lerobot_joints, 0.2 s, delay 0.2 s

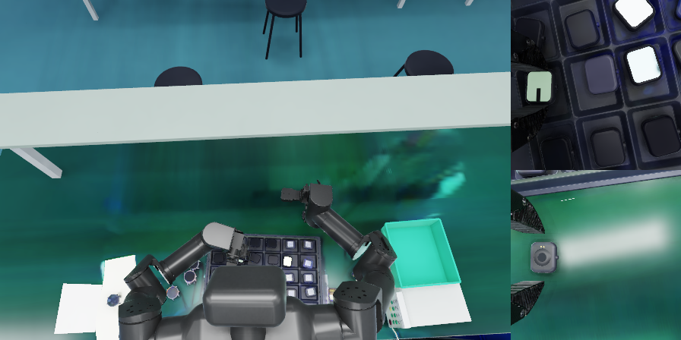R joints -34 -34 55 -79 29 45 68, 438 -267 36, -1 0 -100, 98 -21 -1, 56. L joints -28 21 -61 -85 -73 -54 -72, 273 40 22, 0 0 -100, 29 96 0, 40. Camera 30 -19 1410, 42 -2 -91, -7 -100 -1
{"right_j1.pos": -34.1, "right_j2.pos": -33.8, "right_j3.pos": 55.2, "right_j4.pos": -78.9, "right_j5.pos": 28.7, "right_j6.pos": 45.5, "right_j7.pos": 67.9, "right_grip.pos": 53, "left_j1.pos": -28.3, "left_j2.pos": 21.2, "left_j3.pos": -61.1, "left_j4.pos": -84.7, "left_j5.pos": -73.5, "left_j6.pos": -53.6, "left_j7.pos": -72.5, "left_grip.pos": 38}

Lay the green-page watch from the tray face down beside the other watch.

{"right_j1.pos": -34.1, "right_j2.pos": -33.8, "right_j3.pos": 55.2, "right_j4.pos": -78.9, "right_j5.pos": 28.7, "right_j6.pos": 45.5, "right_j7.pos": 67.9, "right_grip.pos": 54, "left_j1.pos": -23.4, "left_j2.pos": 22.8, "left_j3.pos": -56.9, "left_j4.pos": -87.8, "left_j5.pos": -71.8, "left_j6.pos": -45.1, "left_j7.pos": -76.6, "left_grip.pos": 38}
